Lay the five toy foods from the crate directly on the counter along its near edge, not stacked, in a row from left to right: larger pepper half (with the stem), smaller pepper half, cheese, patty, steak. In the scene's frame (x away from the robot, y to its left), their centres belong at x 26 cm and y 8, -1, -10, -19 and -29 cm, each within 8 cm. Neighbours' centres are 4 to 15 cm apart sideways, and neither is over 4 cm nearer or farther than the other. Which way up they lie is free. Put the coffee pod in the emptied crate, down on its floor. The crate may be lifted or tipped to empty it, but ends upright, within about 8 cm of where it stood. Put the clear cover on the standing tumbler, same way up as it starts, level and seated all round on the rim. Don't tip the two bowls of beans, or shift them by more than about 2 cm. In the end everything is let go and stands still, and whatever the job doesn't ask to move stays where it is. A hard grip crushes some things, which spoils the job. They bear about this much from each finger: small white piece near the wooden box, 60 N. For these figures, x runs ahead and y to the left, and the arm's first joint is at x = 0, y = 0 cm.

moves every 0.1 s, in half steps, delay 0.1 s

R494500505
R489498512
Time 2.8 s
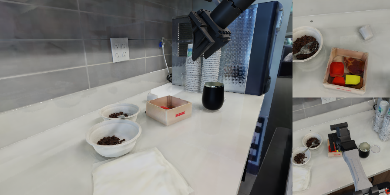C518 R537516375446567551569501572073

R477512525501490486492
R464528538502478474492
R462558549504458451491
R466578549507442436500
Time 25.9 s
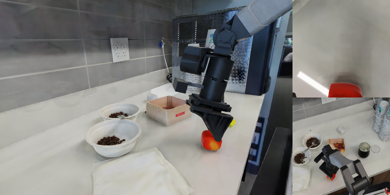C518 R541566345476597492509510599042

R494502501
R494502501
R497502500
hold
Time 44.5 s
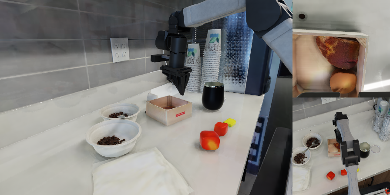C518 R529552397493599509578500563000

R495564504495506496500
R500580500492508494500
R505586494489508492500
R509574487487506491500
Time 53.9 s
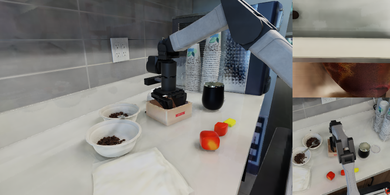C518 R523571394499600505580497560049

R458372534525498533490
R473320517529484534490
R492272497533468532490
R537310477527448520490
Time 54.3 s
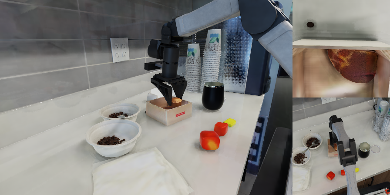C518 R523556395492599513579498562048

R567370467520434510490
R595458456511430496490
R602522456503428485490
R610556472499426484490
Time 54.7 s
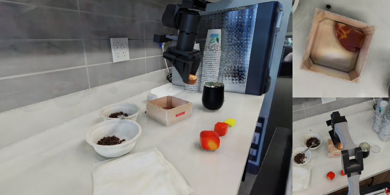C518 R535538387486597519558492581048

R615560485498424486490
R622558506498420489490
R623560519496416489490
R620554539495412494490
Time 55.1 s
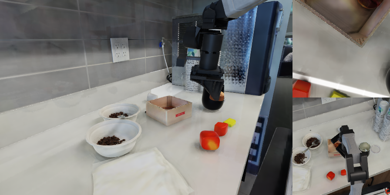C518 R558552382496599511527490596048

R618548552494410498490
R602538558496410505490
R588534555500410507490
R552540541500418510490
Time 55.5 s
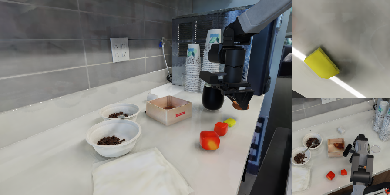C518 R582563387501600503490497599048

R523546527499426512490
R494540518498444513490
R484532515495462514490
R482526514495480514490
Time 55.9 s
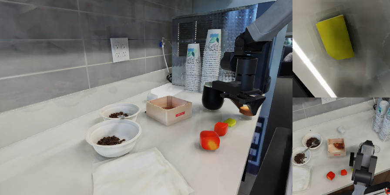C518 R590570389501600501459500591048

R483522510493490512490
R484514508496496512490
R484510511498498513490
R484506511499498514490
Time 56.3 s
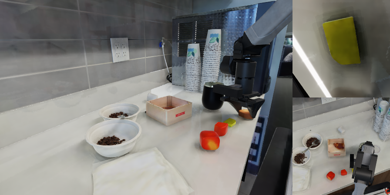C518 R589572389501600498454502589048

R484506511501498513490
R484506511499500512490
R484504511499500512490
R486502512500500510490
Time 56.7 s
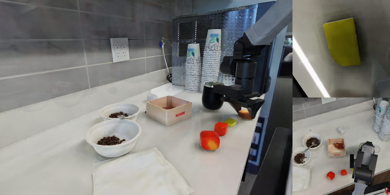C518 R589573389500600497453502588048

R486500512501500508490
R487500511501500508490
R491500508
R496498505
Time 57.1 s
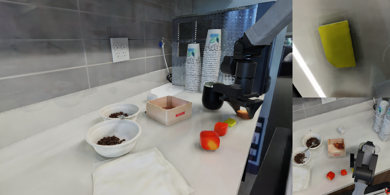C518 R588573390496600498454500589048

R498498503
hold
hold
hold
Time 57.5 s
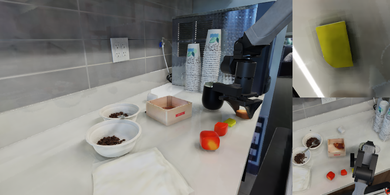C518 R588573391495600498454500589048

R500500500500500500514
R500500500500500500512
R500500500501500498509
R503496502
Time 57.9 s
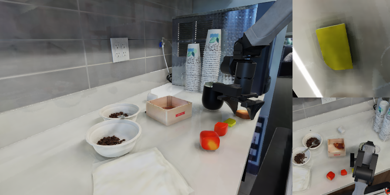C518 R587574391494600497453500588061

R505494504
R503496502
R503496502
R502482507507500498500
R502468511512500501500
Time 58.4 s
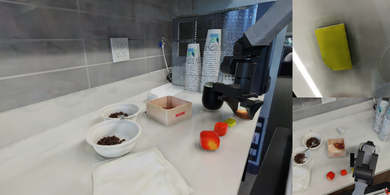C518 R587574391494600497453500588059

R500448517519500501500
R496430522526500502500
R497410525535500503500
R498398523538500506500
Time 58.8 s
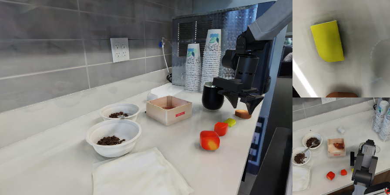C518 R587567393492600506453491588059

R493392537539500504500
R490394547538502503500
R480404537520500503500
R471408516506498502500
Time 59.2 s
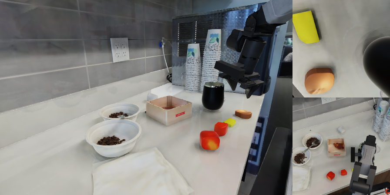C518 R586552399489596524454473585059

R433434493494496501492
R397464481489496502492
R364496482485498504487
R355512488484504505493
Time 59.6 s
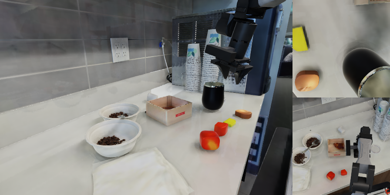C518 R573541399487597522449474582047

R351512507488508509485
R350508518490510510494
R351508530492510511485
R356512533492510511494
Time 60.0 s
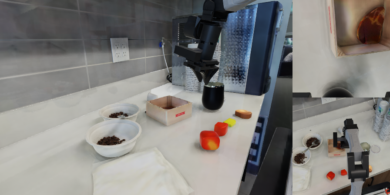C518 R547542402483597518449476582026

R369516533491508508487
R380518531491506508500
R398518524490504507490
R411520519491504506500
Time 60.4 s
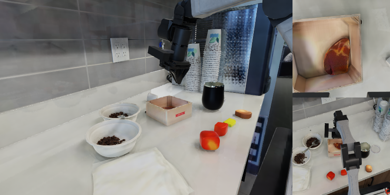C518 R526544410479596516451475584010

R444526498486502499490
R468534479480502493500
R483528475482502494500
R485520484488502499500
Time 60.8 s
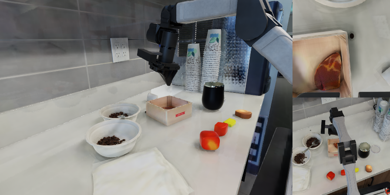C518 R518546412481598511452481586000

R487512488494500501500
R489510487
R491510486
R491510486
R492510487
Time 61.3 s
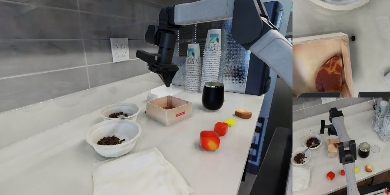C518 R517547411481598509452483586000

R496510492
R501510496
R501508498
R503508500
